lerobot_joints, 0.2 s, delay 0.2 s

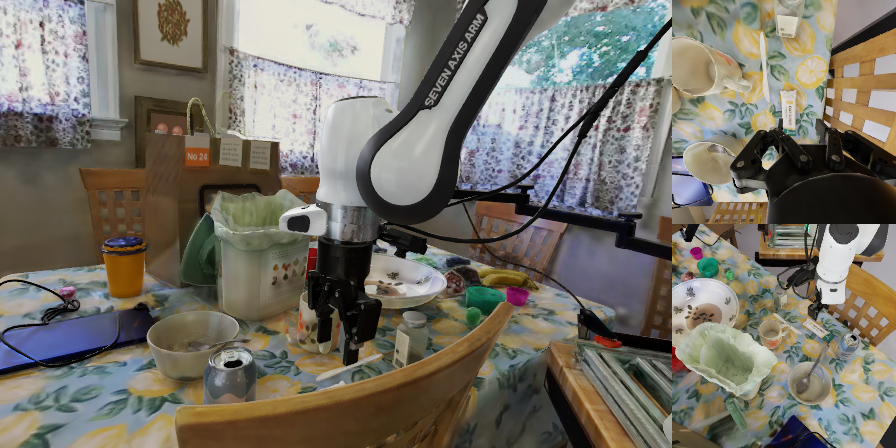R joints 3 17 -9 -140 5 157 -56, 480 -56 107, -1 0 -100, -72 70 1, 62. Camera 414 460 408, 15 -96 -22, -98 -18 8
{"j1.pos": 3.2, "j2.pos": 17.3, "j3.pos": -9.1, "j4.pos": -140.0, "j5.pos": 5.0, "j6.pos": 157.0, "j7.pos": -56.4, "grip.pos": 70}

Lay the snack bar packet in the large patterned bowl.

{"j1.pos": 0.9, "j2.pos": 22.1, "j3.pos": -7.6, "j4.pos": -136.1, "j5.pos": 6.4, "j6.pos": 158.9, "j7.pos": -60.8, "grip.pos": 70}
